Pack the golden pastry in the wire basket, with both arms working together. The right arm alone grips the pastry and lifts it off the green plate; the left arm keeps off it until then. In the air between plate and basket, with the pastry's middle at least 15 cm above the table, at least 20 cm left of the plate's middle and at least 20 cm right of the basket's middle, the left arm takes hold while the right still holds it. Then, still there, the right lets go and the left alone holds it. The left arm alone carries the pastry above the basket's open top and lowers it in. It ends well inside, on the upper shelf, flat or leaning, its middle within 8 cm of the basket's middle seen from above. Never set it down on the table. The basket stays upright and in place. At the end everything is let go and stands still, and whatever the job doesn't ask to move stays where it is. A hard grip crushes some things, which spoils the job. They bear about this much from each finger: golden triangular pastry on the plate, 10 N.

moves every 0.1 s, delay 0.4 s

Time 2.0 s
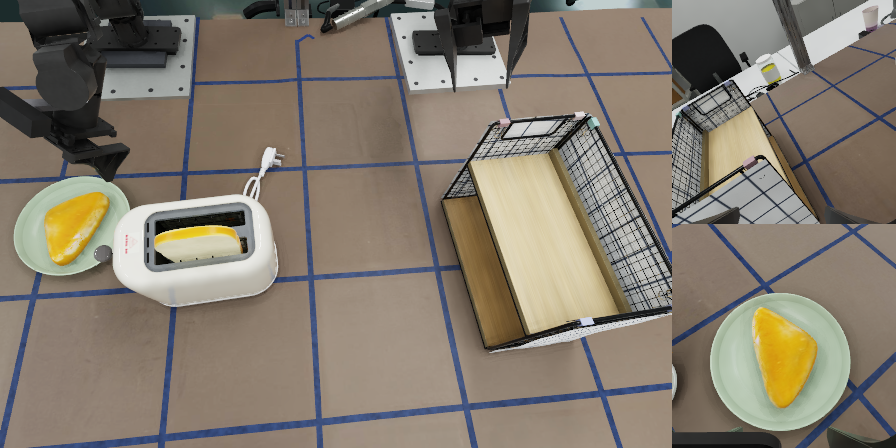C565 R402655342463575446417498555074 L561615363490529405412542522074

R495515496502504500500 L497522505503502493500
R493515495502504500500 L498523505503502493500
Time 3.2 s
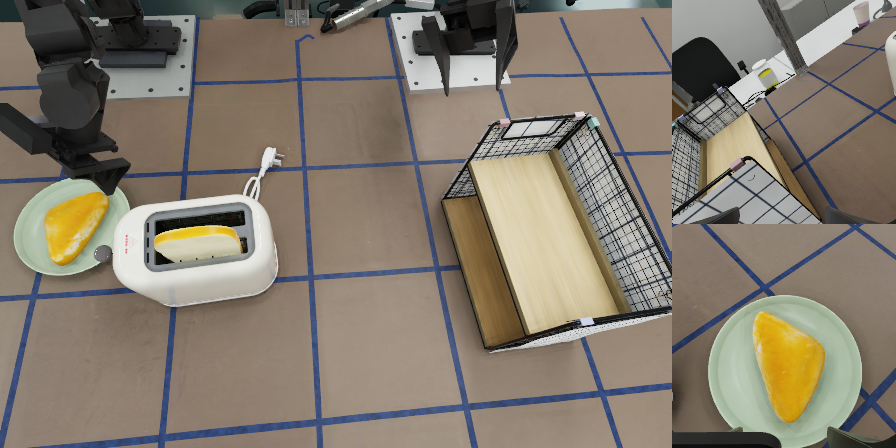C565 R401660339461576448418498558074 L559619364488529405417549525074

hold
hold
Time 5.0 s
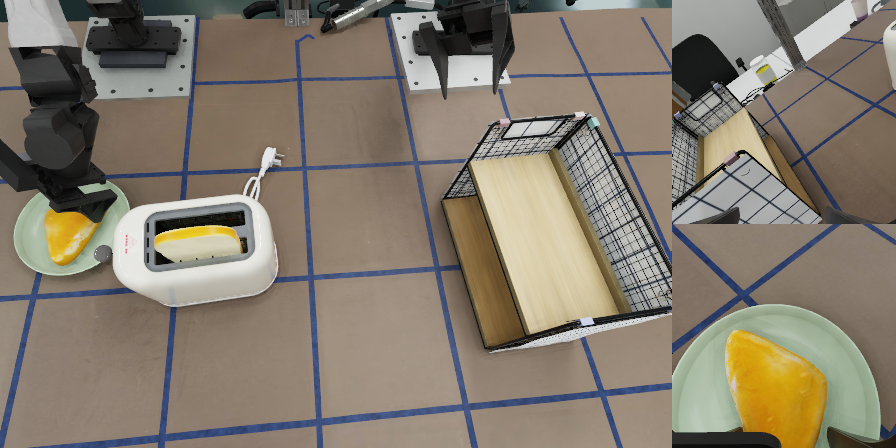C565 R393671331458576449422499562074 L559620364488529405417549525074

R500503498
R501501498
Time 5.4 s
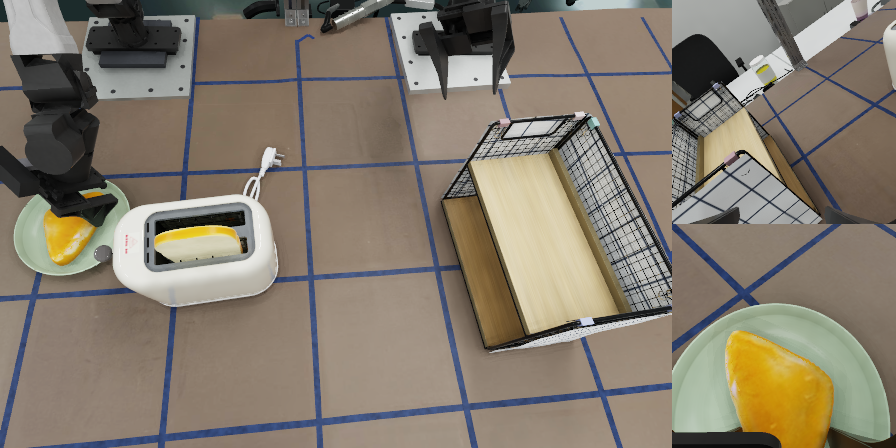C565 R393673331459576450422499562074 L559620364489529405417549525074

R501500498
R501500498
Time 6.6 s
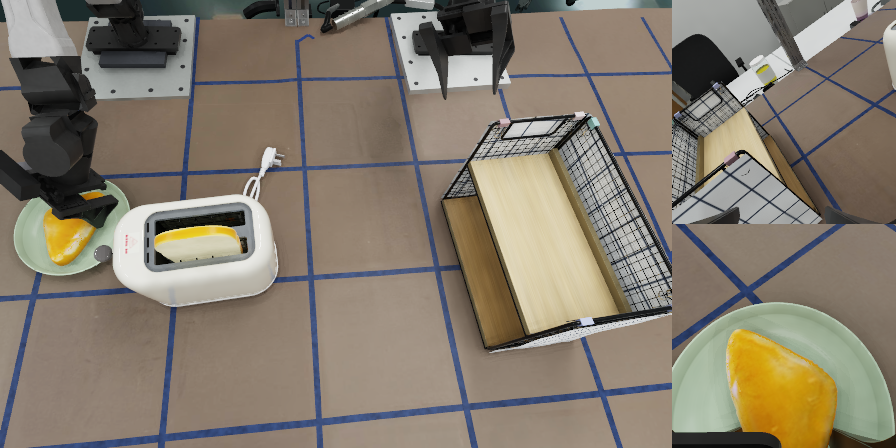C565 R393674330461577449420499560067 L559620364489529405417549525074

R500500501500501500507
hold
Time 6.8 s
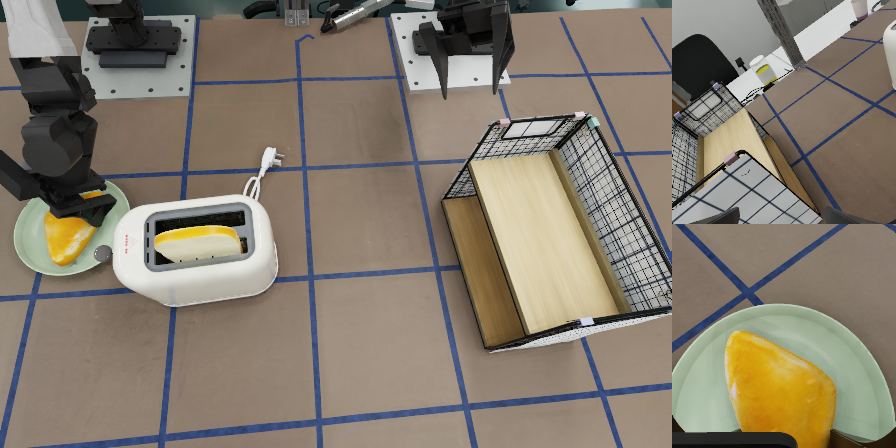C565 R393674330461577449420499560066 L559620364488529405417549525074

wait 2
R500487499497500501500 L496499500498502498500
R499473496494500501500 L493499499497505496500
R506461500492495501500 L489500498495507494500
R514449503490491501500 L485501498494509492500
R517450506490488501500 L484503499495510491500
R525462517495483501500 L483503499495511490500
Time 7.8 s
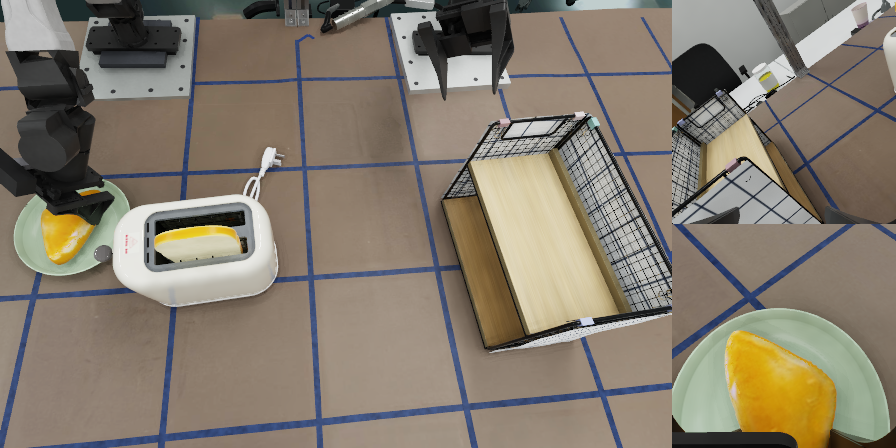C565 R393666329462574444419502559066 L558619363486523404418552524074

R528484525501480501500 L482502499495512490500
R529481526501479501500 L480501499493513490500
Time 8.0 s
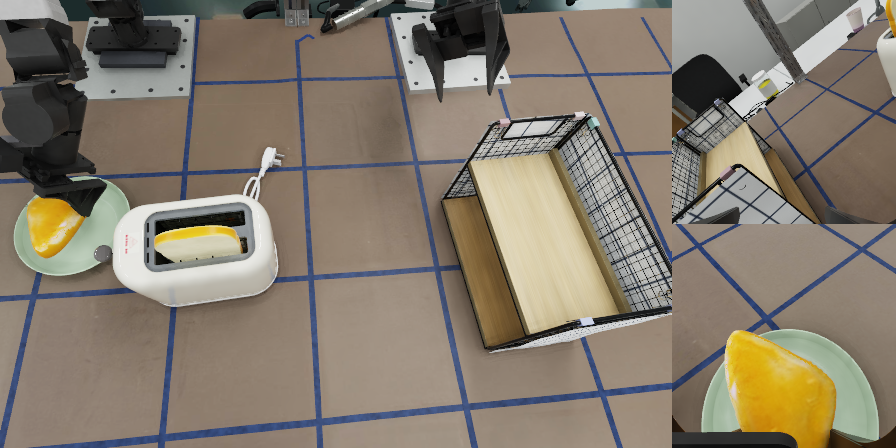C565 R396658329465570438416505553066 L556620362484521404421556525074

R526483523500481501500 L481502500494512491500
R528480523499480500500 L480503500495512490500
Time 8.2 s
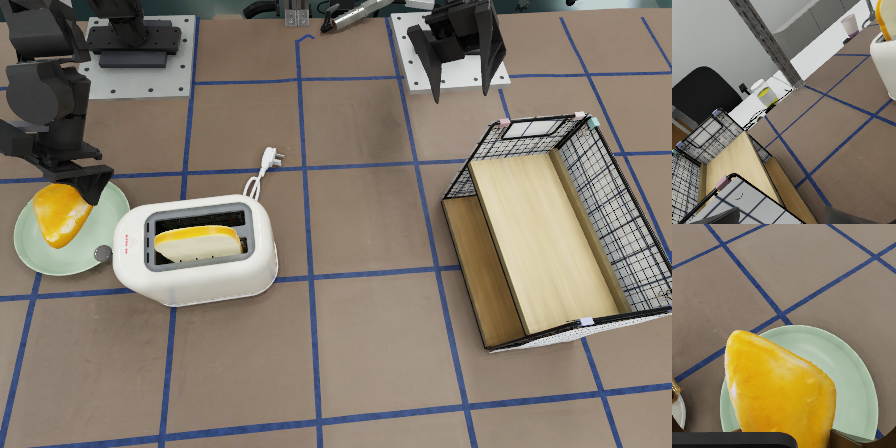C565 R401655333471570435411505544066 L554620362481518404424560527074

R529481527500478501500 L479502499494512490500
R525486525501481501500 L481501500494511491500
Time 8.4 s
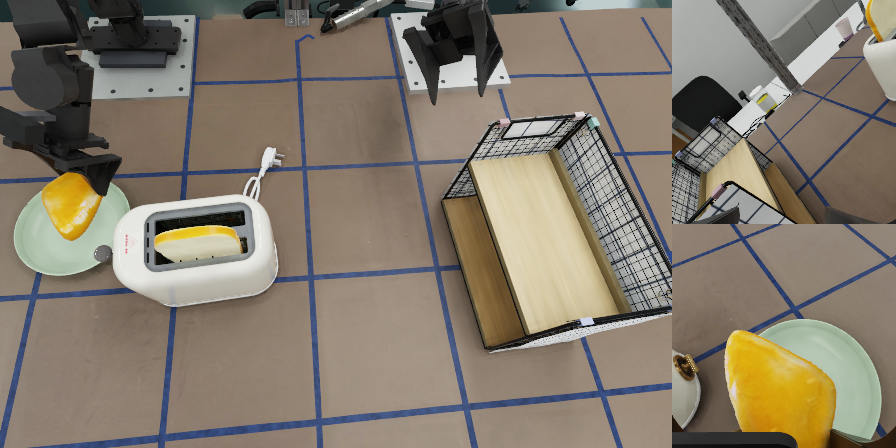C565 R404653336477571434407504536066 L552619361477515404427563527074

R529484524500479501500 L480502500494512490500
R531483525500478501500 L479502500493513489500
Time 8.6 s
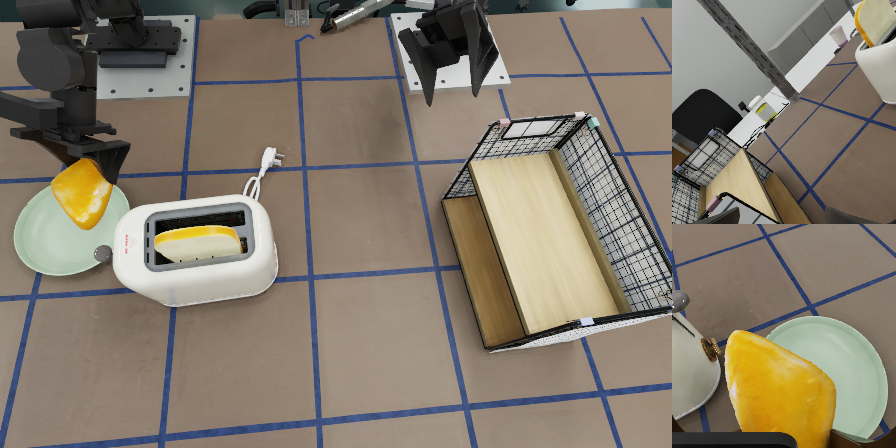C565 R408649338483570431404505528066 L550620361474513404431566528074

R525487521500482501500 L481501500494511491500
R528484519499480500500 L479502501494512490500
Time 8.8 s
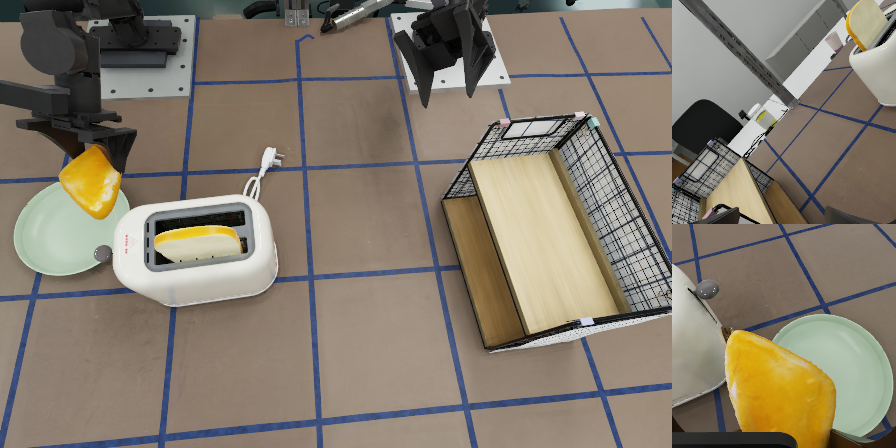C565 R413645342492570429401504516066 L548620360469510405435570529074

R531483518499477500500 L477501500492514490500
R538478517499473500500 L475501499491515488500
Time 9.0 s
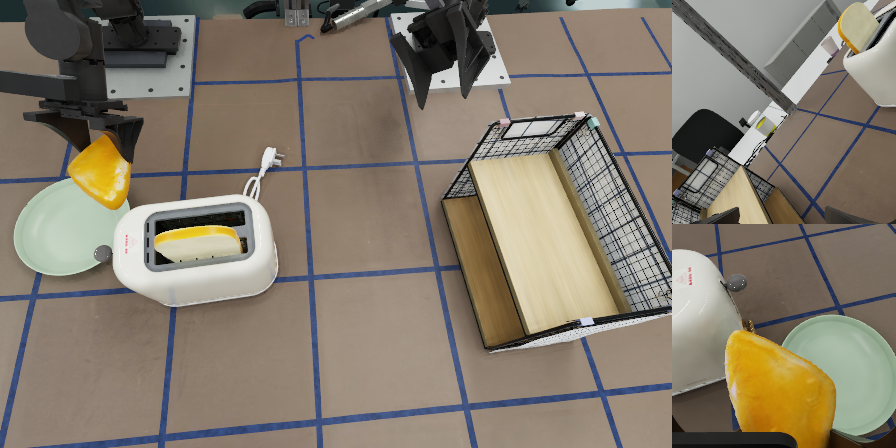C565 R416644344496571430400503509066 L546619359467508406438573529074

R542472513497471499500 L474503499491516487500
R544469507496471499500 L474502500490516487500
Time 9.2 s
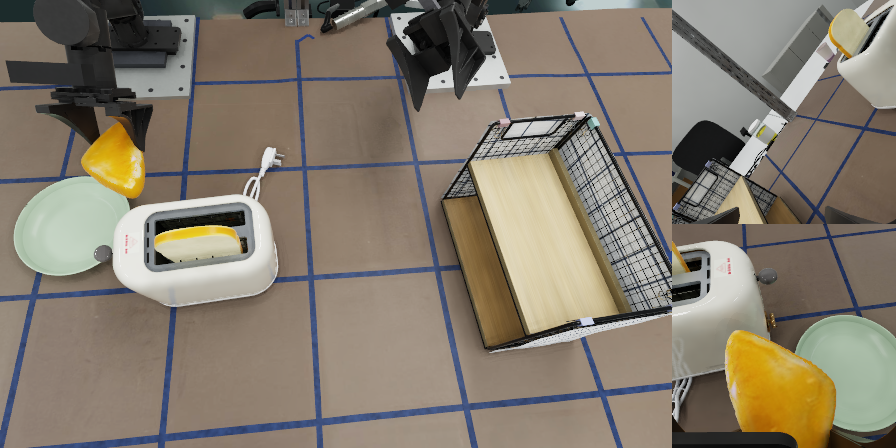C565 R420642346502571430400503500066 L544620359463507407441576529074

R544470505495471499500 L474501500489516487500
R544474502496471499500 L474501500490516487500
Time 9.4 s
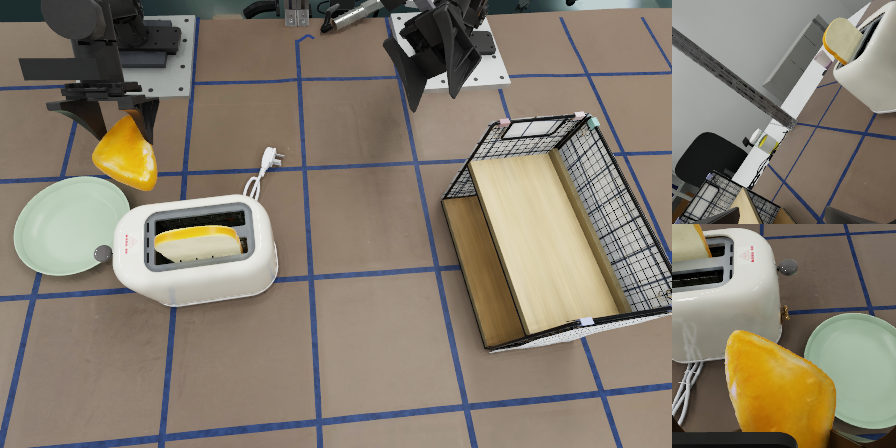C565 R425642350510573433401502488066 L542619358458504409446579528074

R543481502498471500500 L475502499490515487500
R543487500499471500500 L475500499489515487500
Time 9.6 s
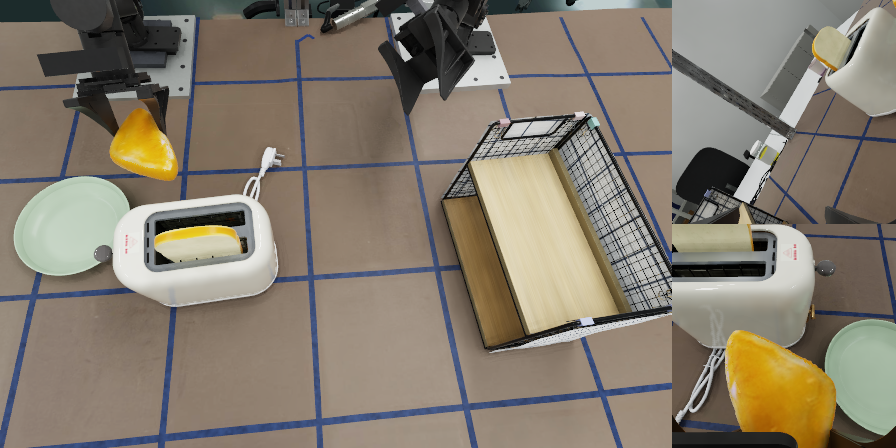C565 R431638351519573435403503475066 L538620357452502412452583528074

R544489498499470500500 L475498499488515488500
R544488495499470500500 L475496498487516488500
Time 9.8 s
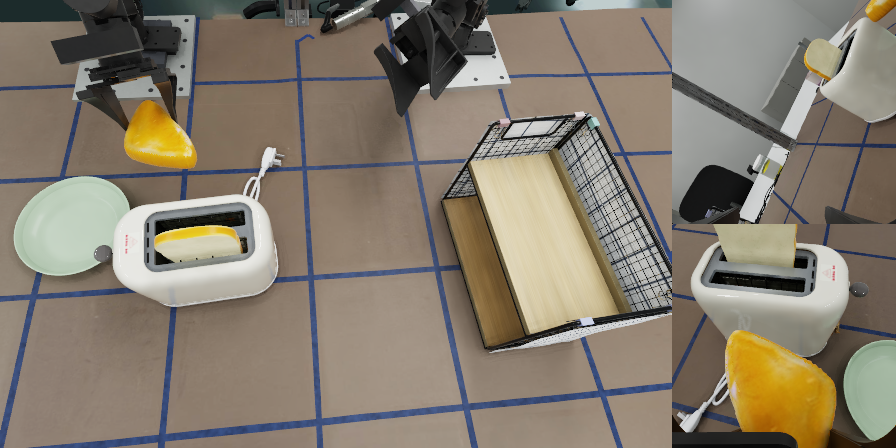C565 R438632351529571436408503462066 L535620357447500415458587527074

R545488494499470500500 L475494497487515489500
R545489492498469500500 L475491496487515489500
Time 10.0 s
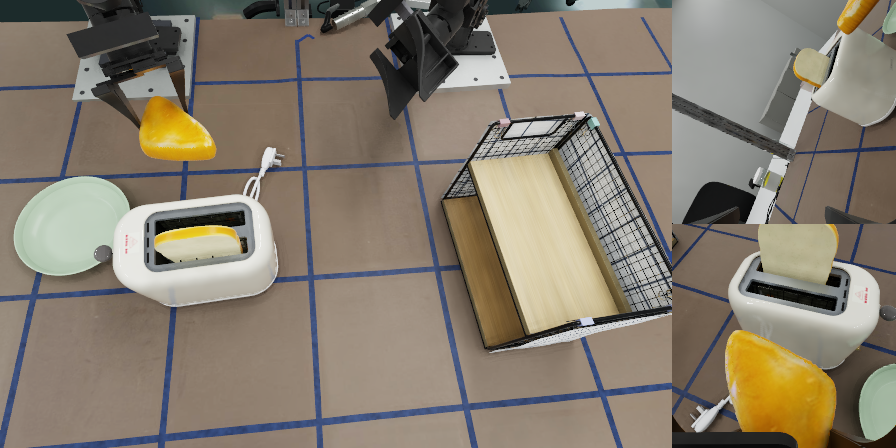C565 R445630350539571442415503447066 L531622357440500420466591525074

R546489491498469499500 L474486495485515490500
R546490489498469499500 L473480492483515491500
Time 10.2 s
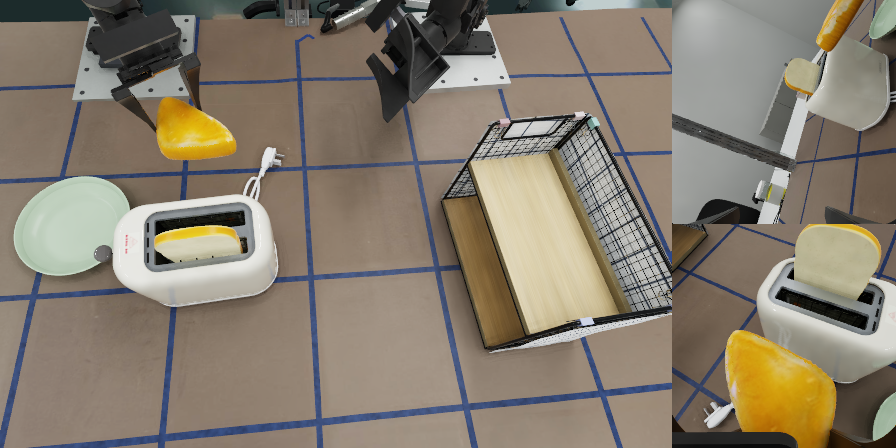C565 R451629348546572448424503436066 L528623357434500425473593523074

R544491489497470499500 L473480492484515491500
R533493494497477498500 L479482494487512493500
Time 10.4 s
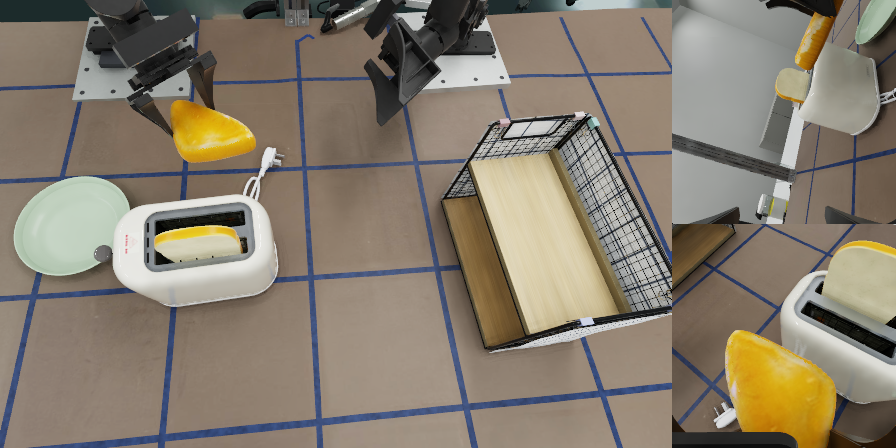C565 R458627346553573456433503426066 L525625356429502429480595522074

R529494496497480498500 L480482494488510495500
R526493496498482499500 L480484492489509495500
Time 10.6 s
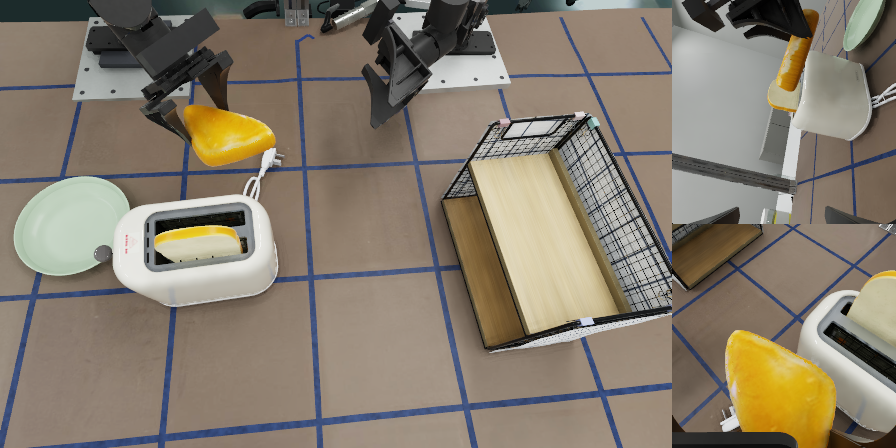C565 R462626344557573462441504419066 L522625356426501433484597519074

R527494494497483499500 L480485491489509495500
R525496496498484499500 L481484492489508496500
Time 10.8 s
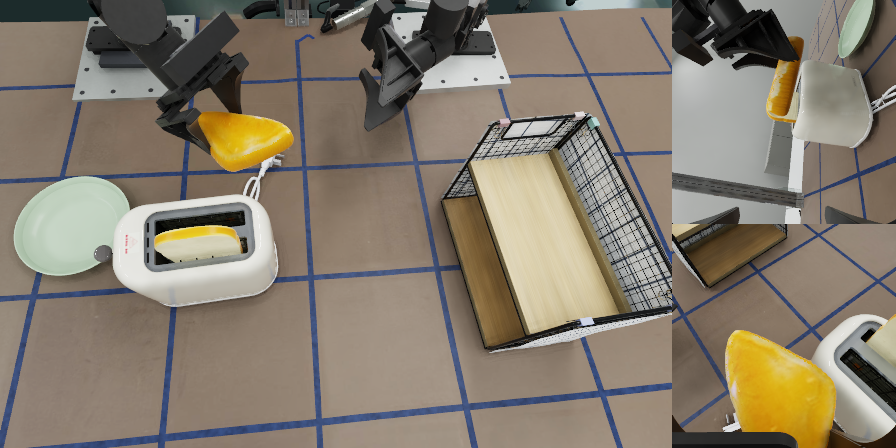C565 R468626342561573469452503412066 L519624355422501437489598515074

R518498500498488499500 L485484495491506497500
R516498500498490498500 L486485494493505498500
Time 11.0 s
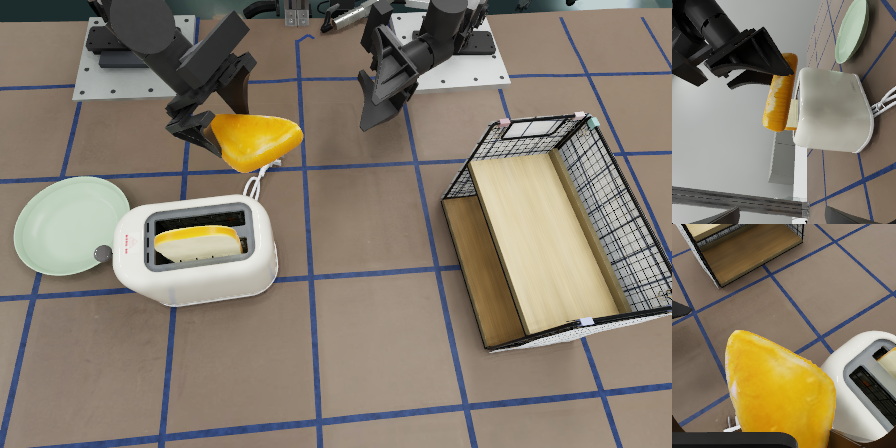C565 R471624341564573474459504409066 L517625354420501440492599513074

R514498501499491499500 L486484494494504499500
R514499500499492499500 L486486492494504499500
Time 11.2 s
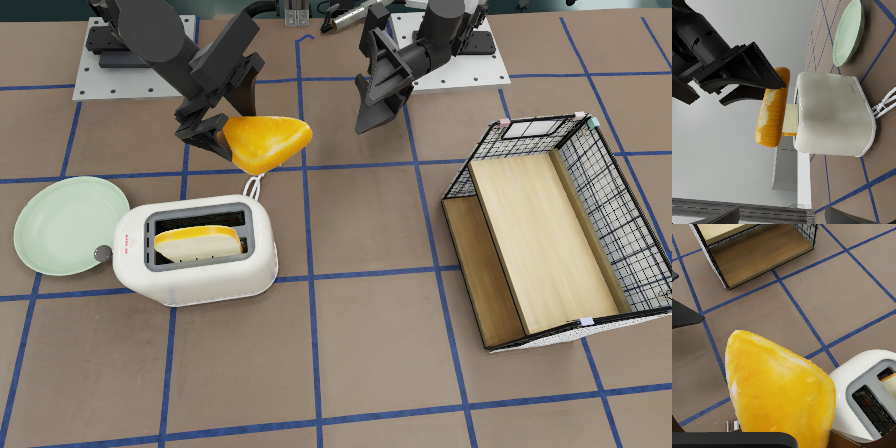C565 R474624339565573479465504406066 L515624353418501443495599510074

R515500500499492499500 L485488493495504499500
R514501501499492499500 L484488494495504499500
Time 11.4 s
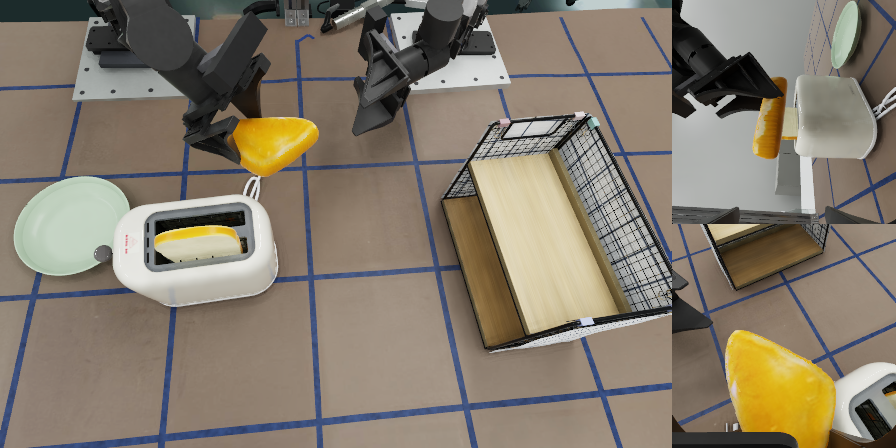C565 R476623339566572481470503405066 L514624352417501444496600508074

R514500501499492499500 L483487495495504499500
R512501502499493499500 L484487496495504500500
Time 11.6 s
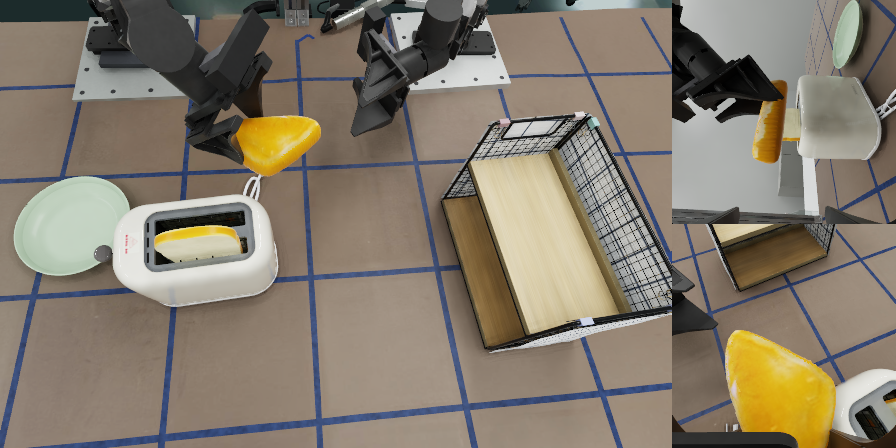C565 R477623338567572482472503404066 L513623352417501444496600507074

R510501503499495499500 L487488498496504500500
R507502504500496500500 L489488498496504500500
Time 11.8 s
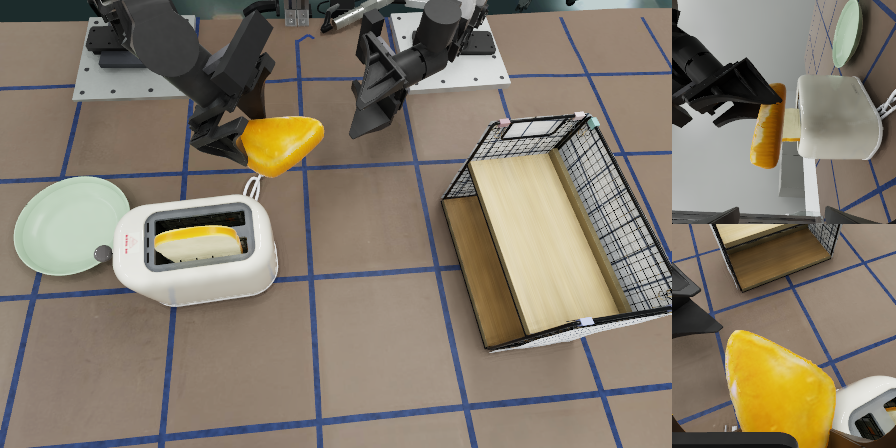C565 R478623337568572485475503403066 L512624350417501444497600506074

R507501505500497500500 L490486499496504500500
R507502504500497500500 L490486499496503500500
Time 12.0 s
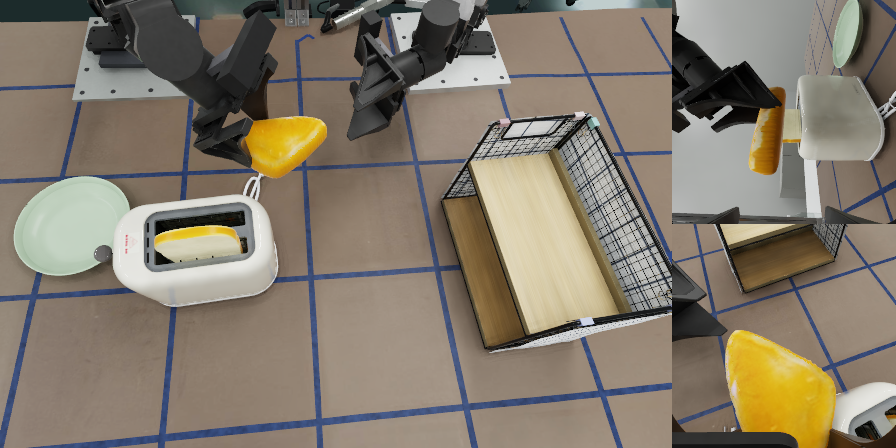C565 R479623337568572486477502403066 L511624350417501445498600506074

R507502504 L490487499496503500500
R505502503 L492489500496503500500
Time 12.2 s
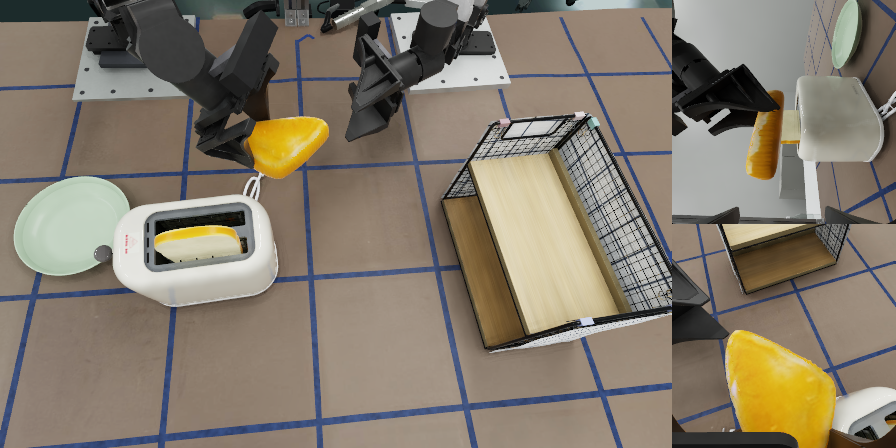C565 R479622337568572486477502403066 L511624350417502445498600506074

R503502502 L494494501498502500500
L497499500
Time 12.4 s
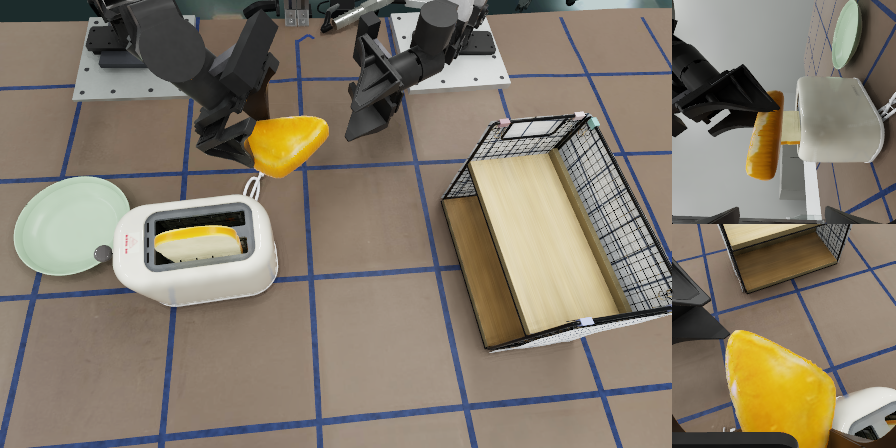C565 R480622337568572487478502402066 L511623350416501445498600505074

hold
hold
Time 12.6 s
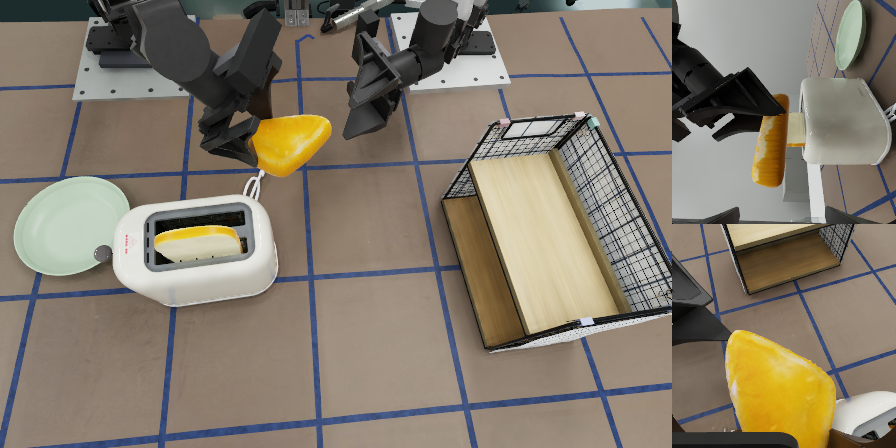C565 R481623338569572487480502402066 L509621349415499447498600503074

hold
hold
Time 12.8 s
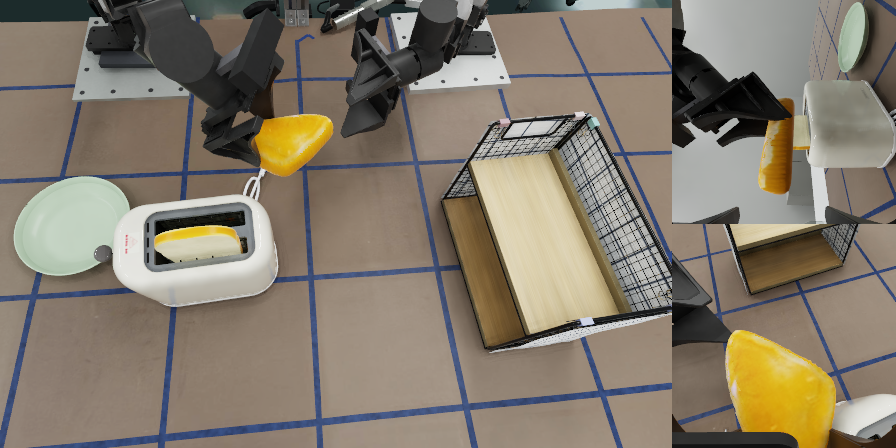C565 R481623338569572488480502402066 L509620350415499447498600502074

hold
L492499496500500499500
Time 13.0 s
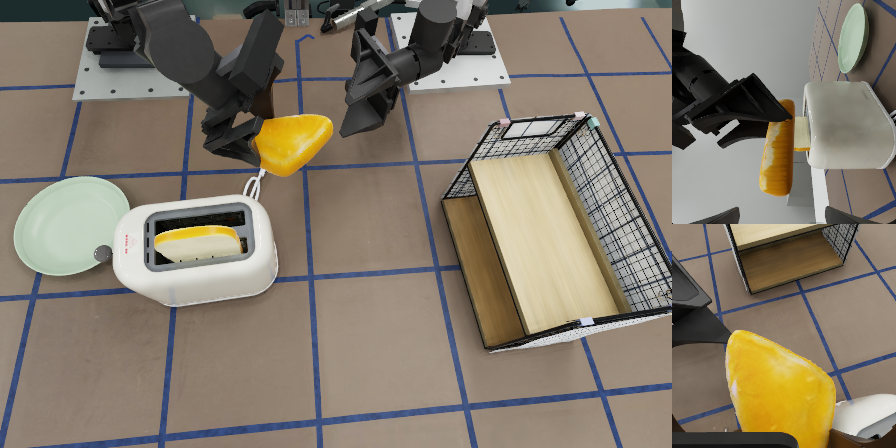C565 R481623338569572488480502402066 L509620350415499447498600503074

L483499492
L474497487499500497500
L474497485499499497500
L479496484498497497500
L490496488498496498500
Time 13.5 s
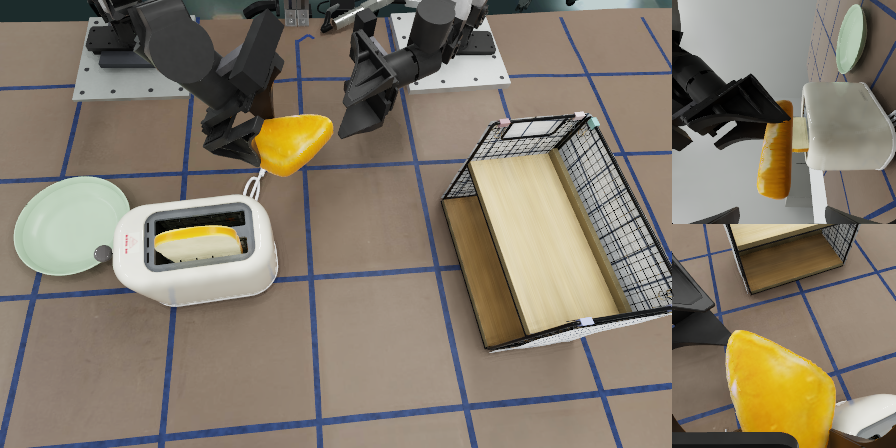C565 R481623338569572488480502402066 L506621349414500449499600503074

L493498489499496499500
L494499489499496499500
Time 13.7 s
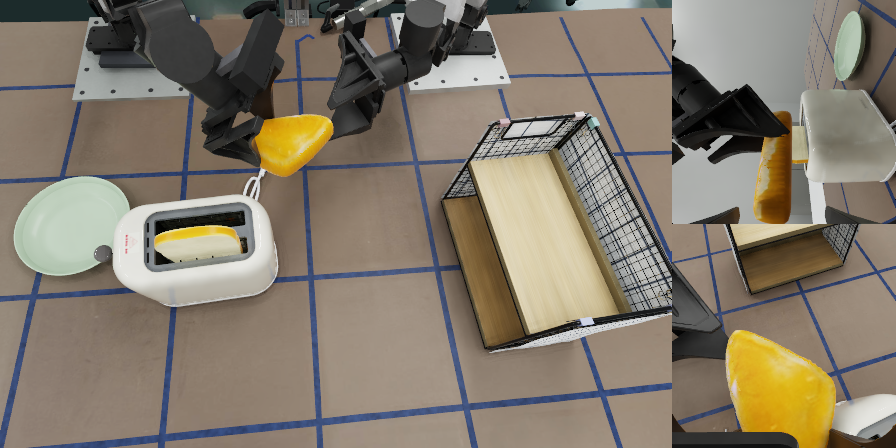C565 R481623338569572488480502402066 L500621347413503451501600504074

L492500489500496499500
L493501491500496499500
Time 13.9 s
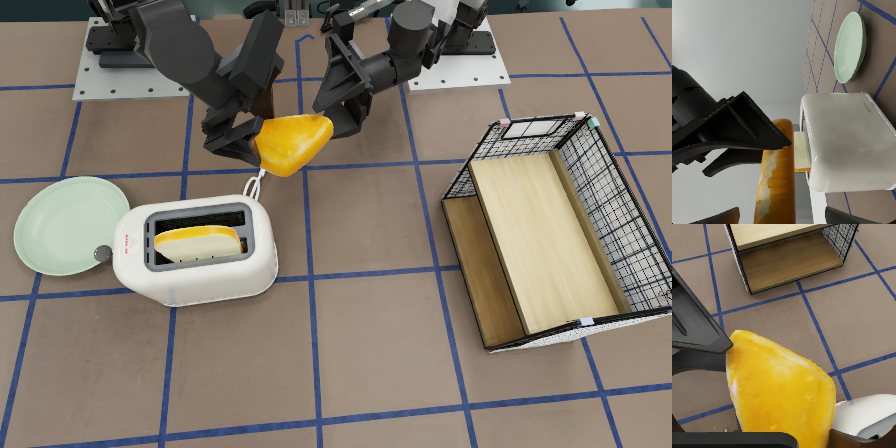C565 R481623338569572488480502402066 L496620345413503451502600503074

L495500492499497500500
L497500491499497500500
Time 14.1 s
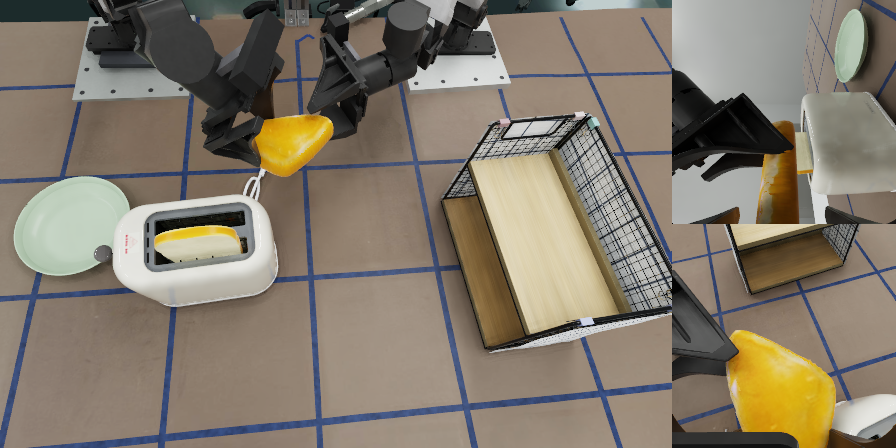C565 R481623338569572488480502402066 L495620344413503451503600503074

L497501491500497500500
L496500492500497500500
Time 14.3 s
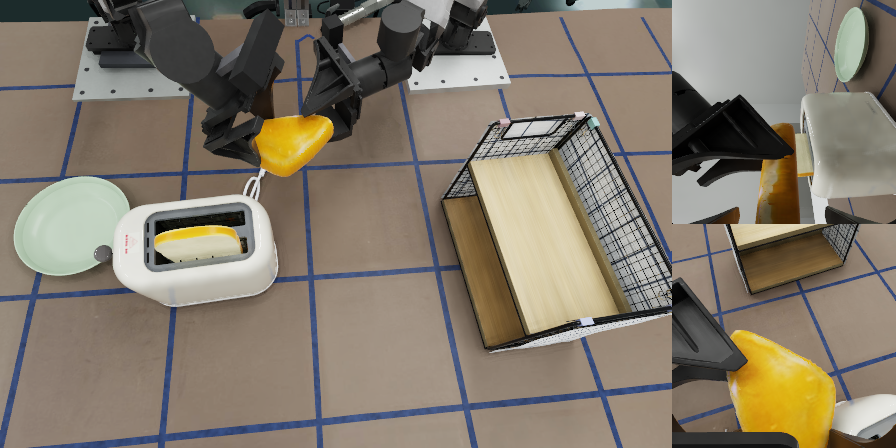C565 R481623338569572488480502402066 L493620343413504450503600503074

L497500493500497500500
L500501495500497500460
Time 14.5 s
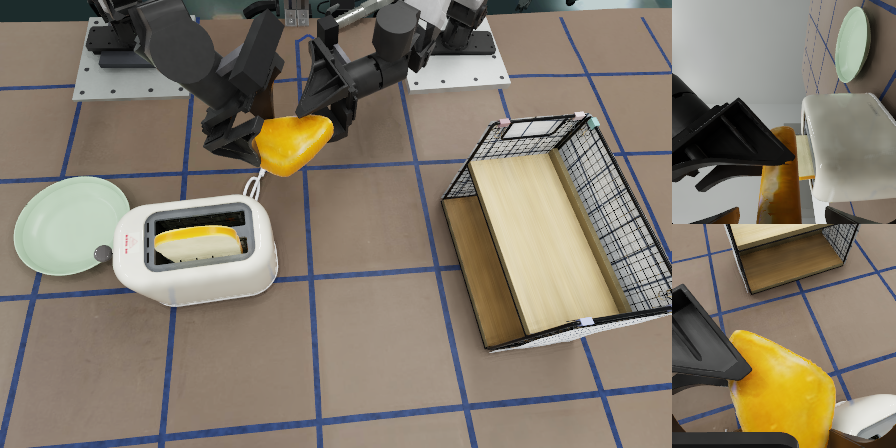C565 R481623338569572488480502402066 L492620342413504450503600502074

L502501495500497500460
L503501496500497500467
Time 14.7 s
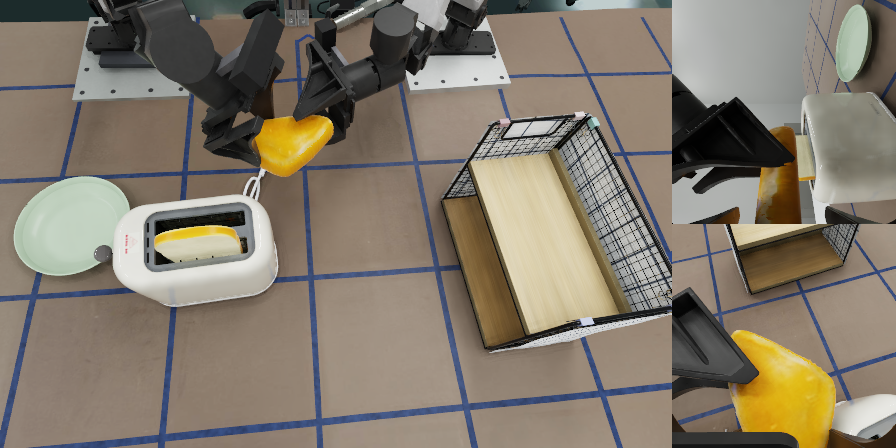C565 R481623338569572488480502402065 L490620341413504450503600502074

L503501496500497500489
L503501496500497500500
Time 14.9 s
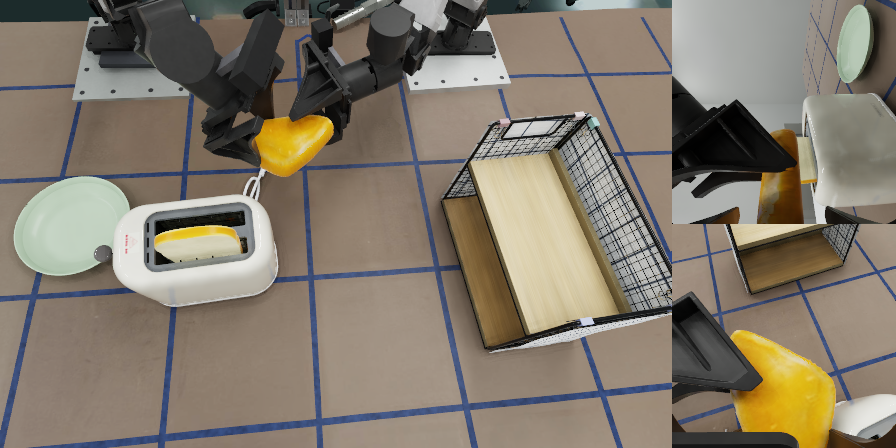C565 R481623338569572488480502402065 L490620341413504450503600502048

L503501496500497500500
L503501496
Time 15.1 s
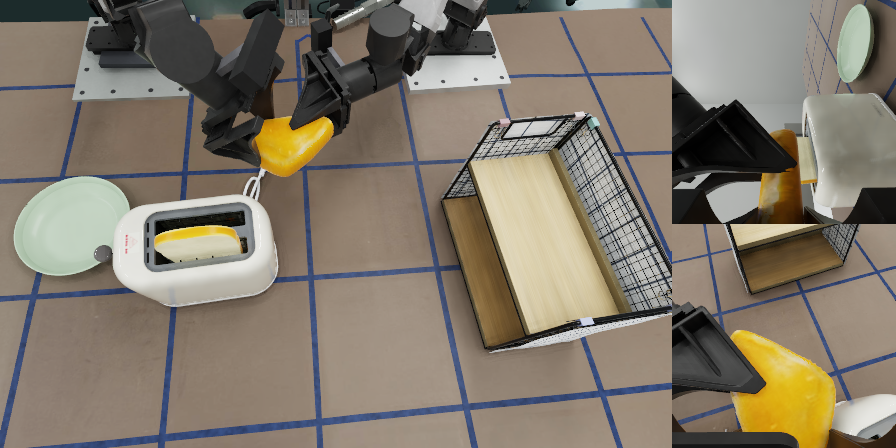C565 R481623338569572488480502402065 L490620341413504450503600502026

L503501497
L503501497
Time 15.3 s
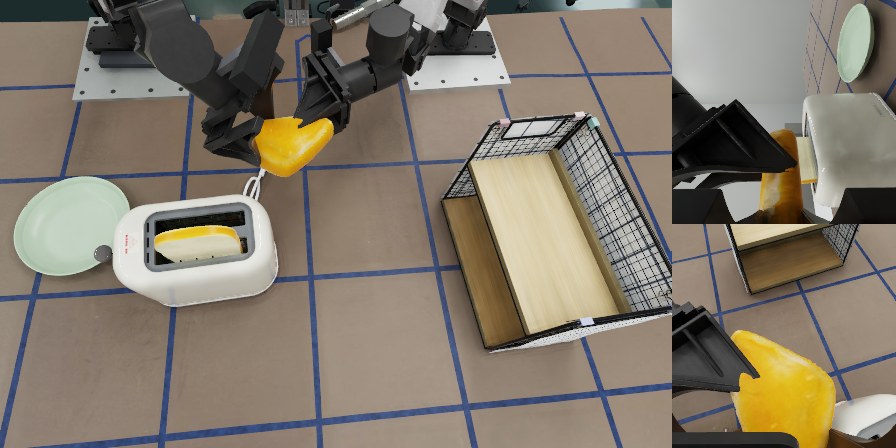C565 R481623338569572488480502402065 L490620341413504450503600502027

L503501497
L503500497
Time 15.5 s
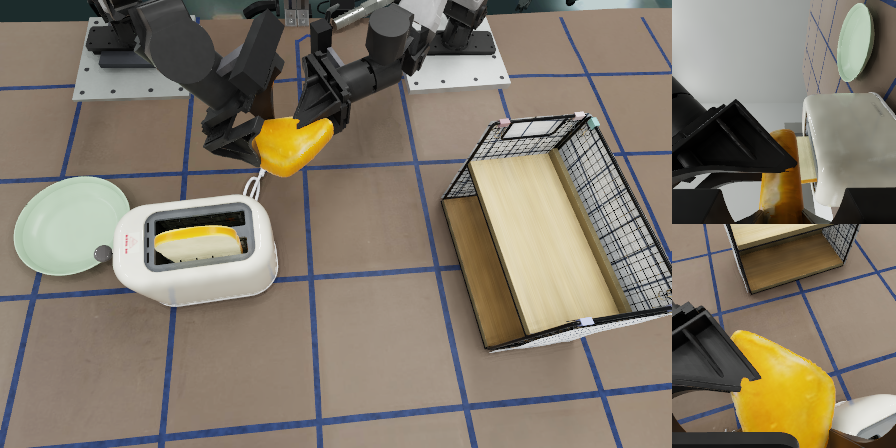C565 R481623338568572488480502402065 L490620341414504450503600502027

L502501497
L502500498
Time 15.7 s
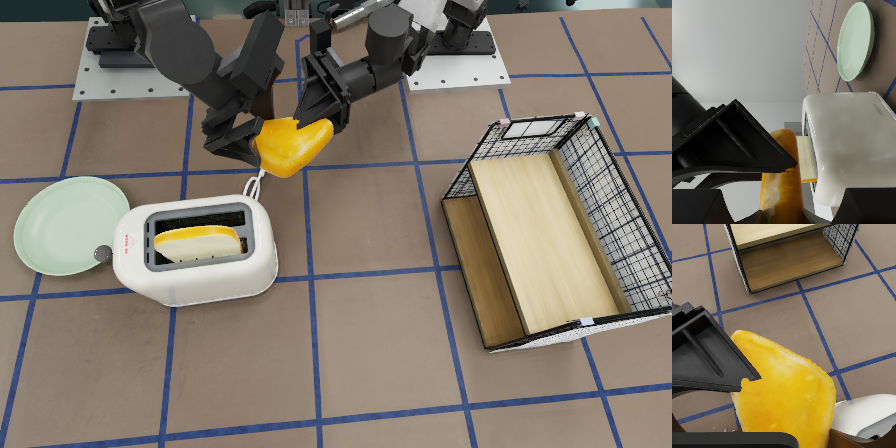C565 R481623338568572488480502402065 L490620341414504449503600502027

L502500498
L502500499
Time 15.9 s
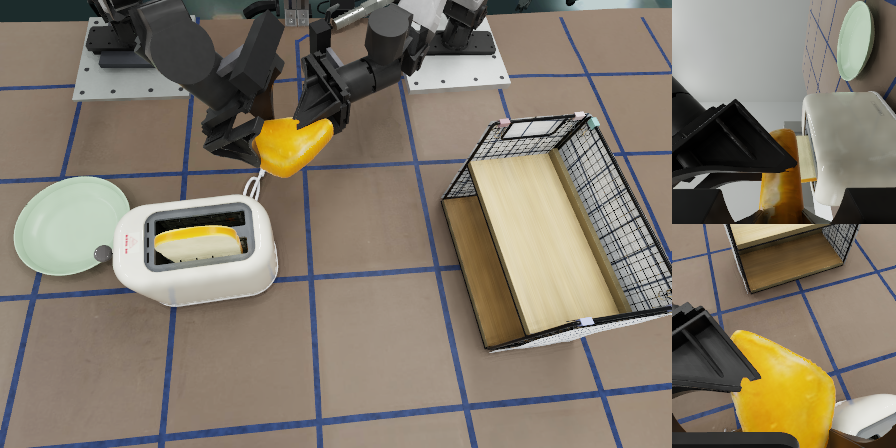C565 R481623338568572488480502402065 L490620340414504449503600502027

hold
hold
L501500500500500500505
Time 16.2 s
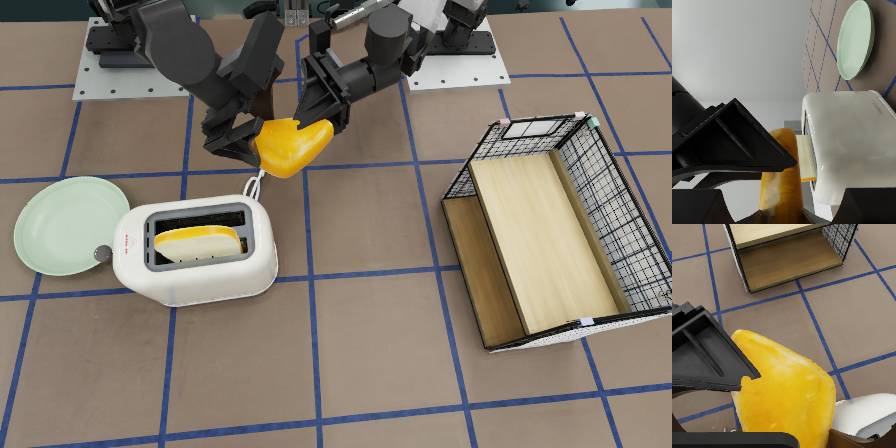C565 R481623338568572488480502402065 L490620340414504449503600502027

L500500500500500500505
hold
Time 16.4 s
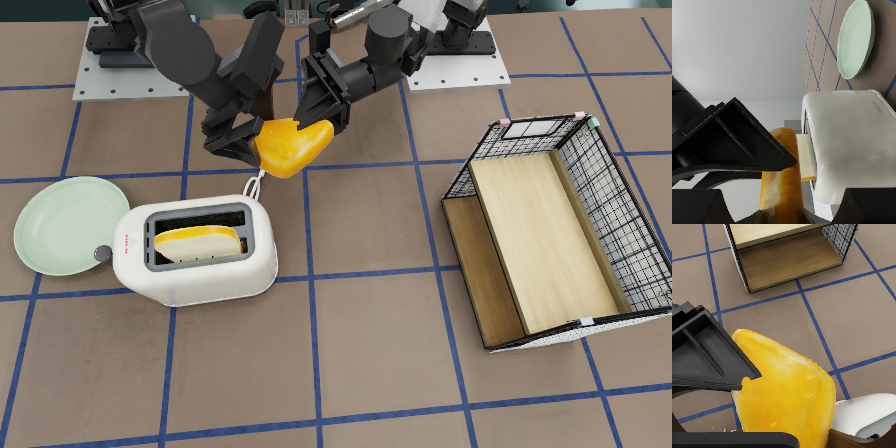C565 R481623338568572488480502402065 L490620340414504448503600502027

L498500502
L499500502
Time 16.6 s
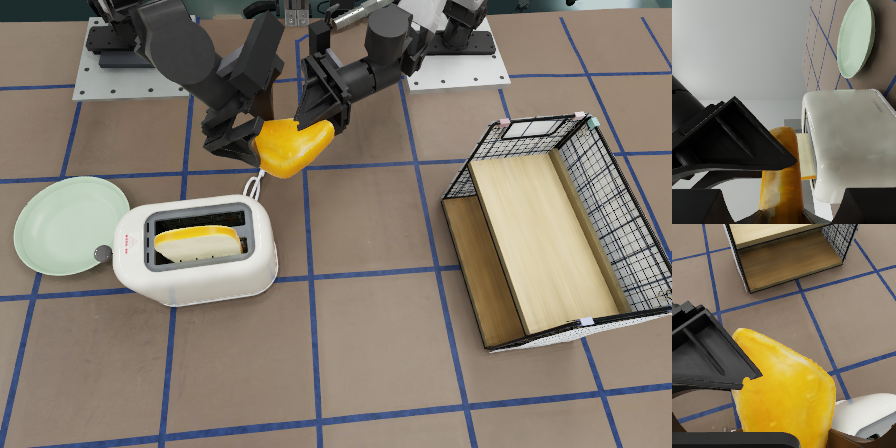C565 R481623338568572488480502402065 L490620340415504447503600502030

L499500502
L499500502500502500493
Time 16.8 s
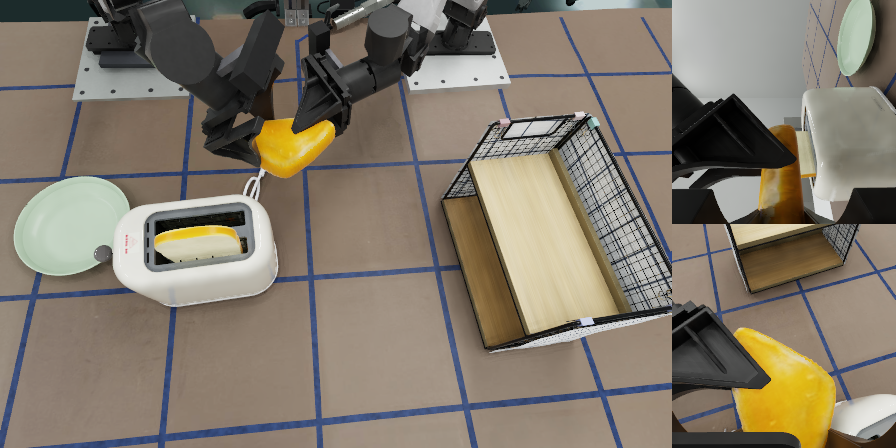C565 R481623338568572488480502402064 L490620340415504447503600502032

L498500502500502500493
L498500502
L498500502
L498500502
